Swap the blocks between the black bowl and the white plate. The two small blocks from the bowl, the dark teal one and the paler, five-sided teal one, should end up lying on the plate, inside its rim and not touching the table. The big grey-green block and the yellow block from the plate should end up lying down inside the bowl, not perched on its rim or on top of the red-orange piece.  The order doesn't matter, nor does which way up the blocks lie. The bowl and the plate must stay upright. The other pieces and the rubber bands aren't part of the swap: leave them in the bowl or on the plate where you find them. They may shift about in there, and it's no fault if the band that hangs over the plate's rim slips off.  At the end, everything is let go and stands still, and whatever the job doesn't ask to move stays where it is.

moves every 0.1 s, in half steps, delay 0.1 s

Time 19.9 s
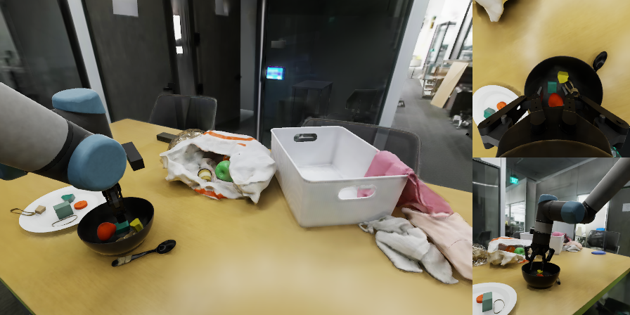C527 R425600365498599513558512419040

R495560504
R496542502
R497530499
R497520499
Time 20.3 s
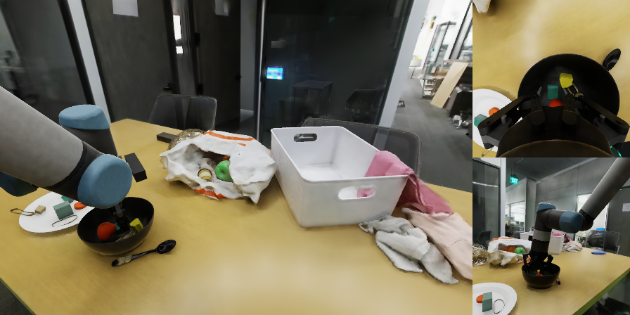C527 R425607366498599513558512419040

R497512497
R497506497499498498460
R498502496499498498460
R498502496499498498460
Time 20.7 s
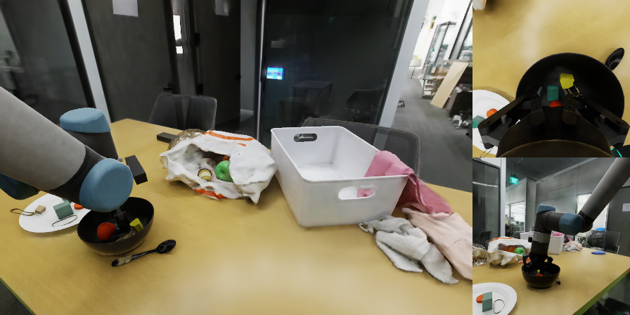C527 R425608367498599513558512419040

hold
R499502498498498501473
R497502499498500501476
R497502499498500501476
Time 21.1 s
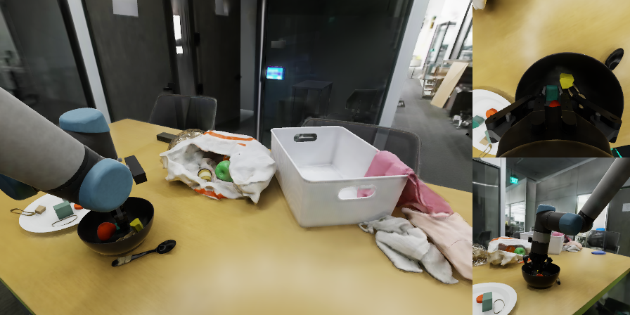C527 R425608366498599513558511419023

R497502499498500501476
hold
R498484496
R499466494
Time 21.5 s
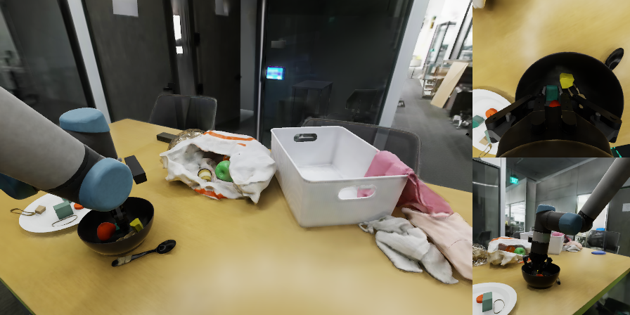C527 R425608366498599512558511420023

R500426489500502500490
R501390487500506500490
R477360493497516499490
R456342500497524499490
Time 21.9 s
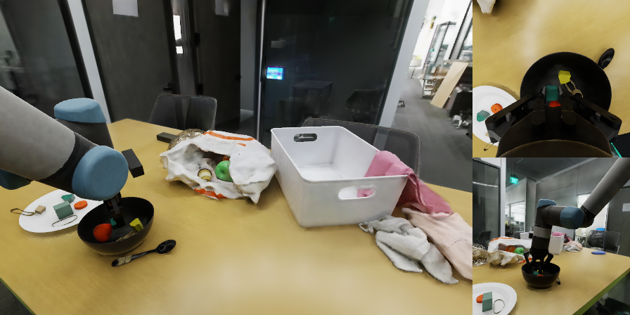C527 R424601365498599512558511419023

R412376518496536500490
R373414535495542498490
R345464550493550499490
R327502560493554499490
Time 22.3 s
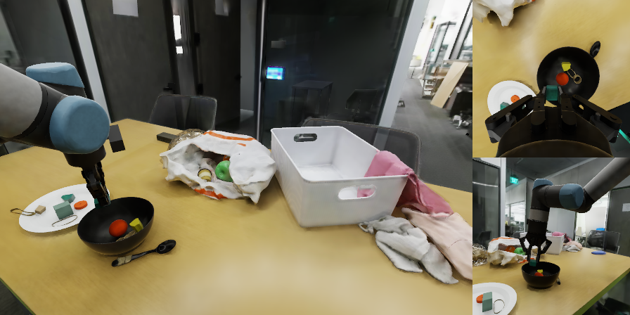C527 R416587367500600510547509412023

R318526564491556500490
R313542567491558500490
R314550568491556500490
R314552568490556498490
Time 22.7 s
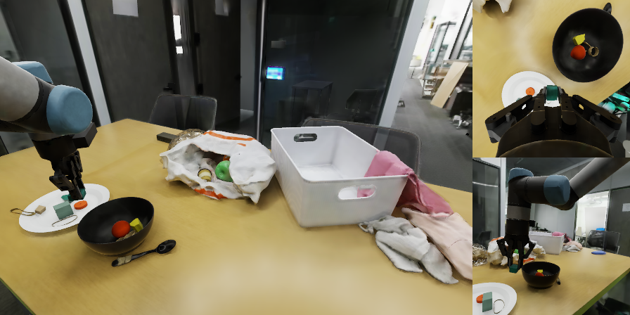C527 R395588374502600506526505404023

R329550564492552497490
R344546557493548499490
R376538545495540498490
R402530535496532500490
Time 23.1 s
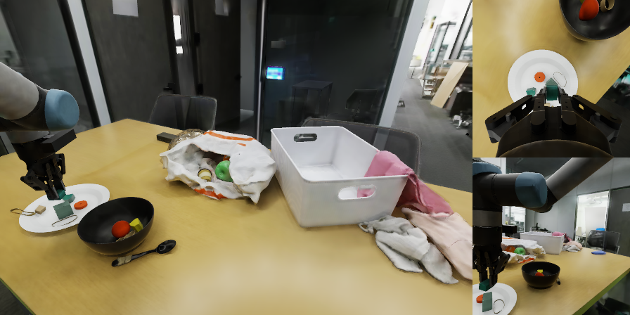C527 R374594382504600502504502400023

R436520522497522499490
R461514515497512499490
R480508509498506501490
R489504505
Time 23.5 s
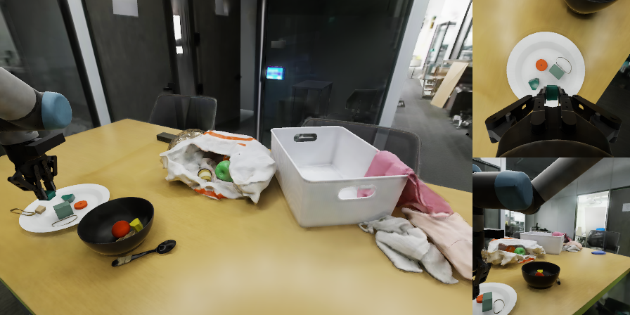C527 R365597385504600500494500400023

R495502504
R497502503
hold
hold
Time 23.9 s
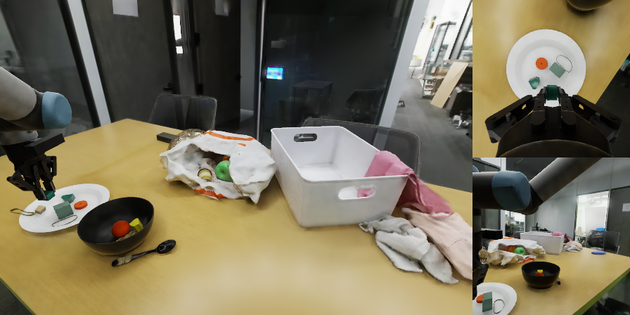C527 R364597385504600500493500400023

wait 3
R502514499500502500490
R501528497500504500490
R501550497
R503566497500506500490
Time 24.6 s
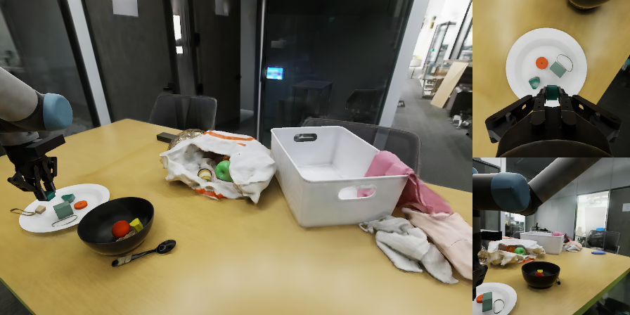C527 R364598385504600500493500400023

R503566497
R503560497
R503544497
R504532498
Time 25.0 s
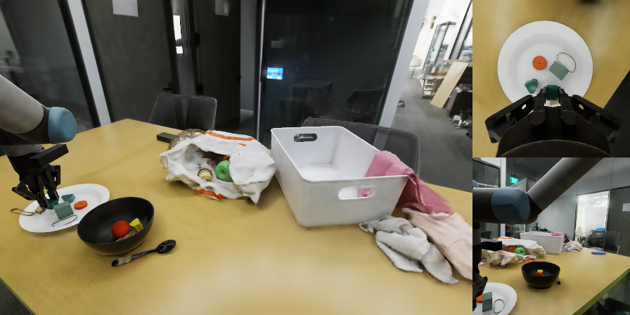C527 R364606385504600500491500400023

R504518498499500498514
R504510498499500498513
R504506498499500498513
R502502499500500500513
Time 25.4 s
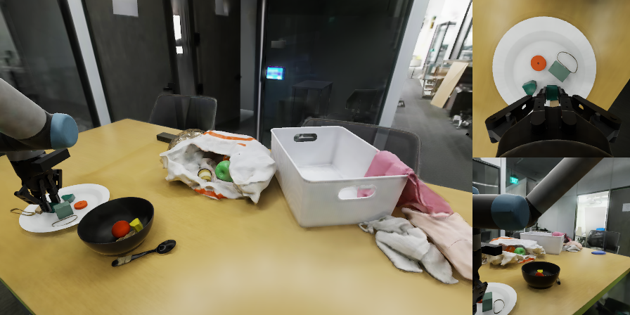C527 R364608385504600499491500400025

R502502499502500499509
hold
hold
R505480498
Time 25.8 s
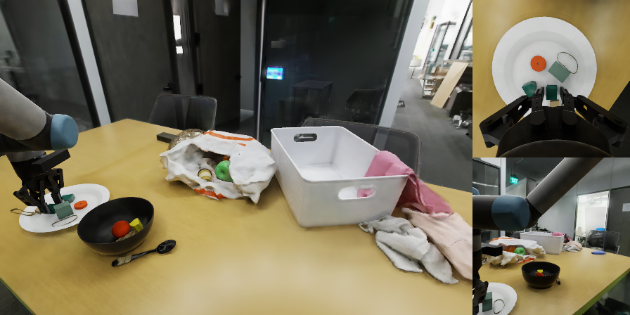C527 R364609385504600500491500400036

R508458494500504500500
R526446489501532502516
R541440484502560504516
R553448481502592505516
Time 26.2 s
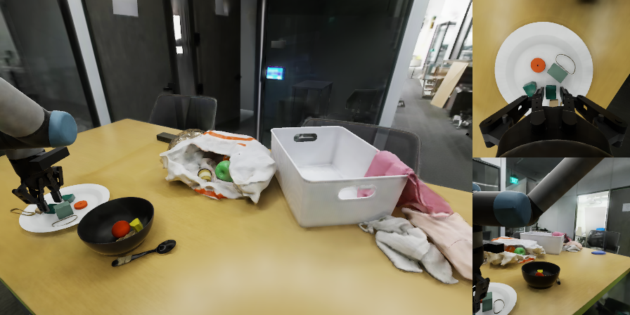C527 R365606384504600500487500401036

R558460478502614505515
R556472479502608505500
R551482482502594505500
R535488486502564504500
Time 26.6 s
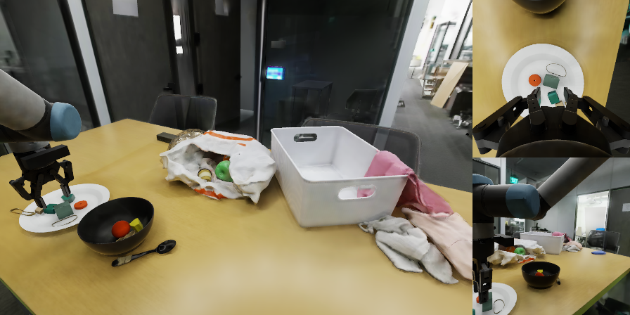C527 R372601382502600500449501414052

R523492492502540504500
R512494497501522502500
R506494499501510502500
R503494501
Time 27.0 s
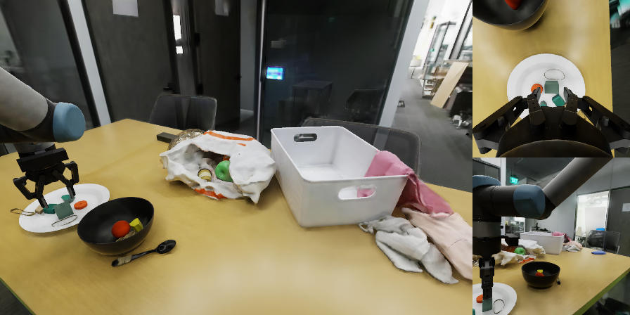C527 R375600381501600500432501427052

R501494502
R500494500
hold
hold
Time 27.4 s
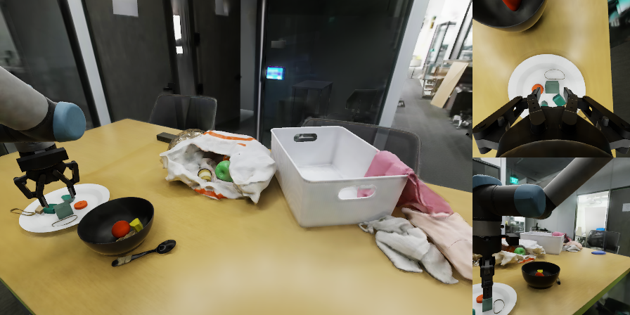C527 R376600381501600500431500428052

hold
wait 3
R500522500
R499540498500498500500
R499550498
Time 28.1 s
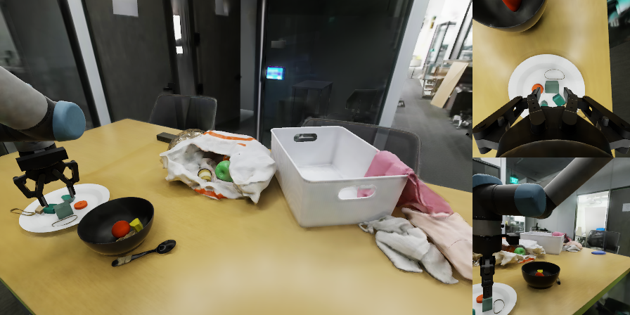C527 R375600381500600500431500428052

R499554498
R499544498
R500534500
R500522500
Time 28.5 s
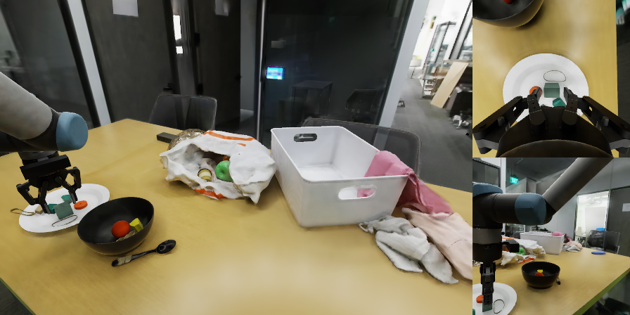C527 R376605380500600500431500427052

R500514500
R500506500500498500460
R500502500500498500460
R500502500500500500460
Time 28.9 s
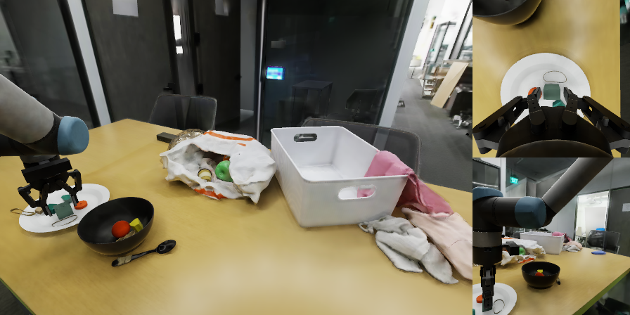C527 R376607380500600500431500427052

hold
R500500500500500500462
R500500500500500500464
R500500500500500500464
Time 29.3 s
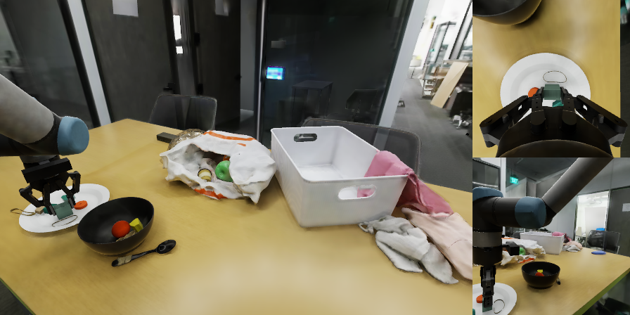C527 R376607380500600500432500427036

R502482499498500501464
R505464498
R527432488497510499490
R551404477497520499490
R589394458495546498490
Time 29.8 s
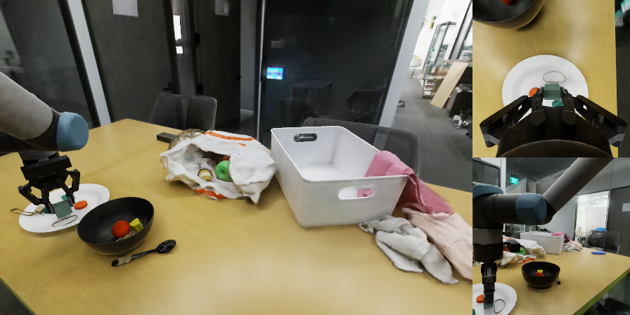C527 R377604379500600499431500428036

R621394441492568497490
R647410427488592497490
R665426417486610498490
R675442411484622498490
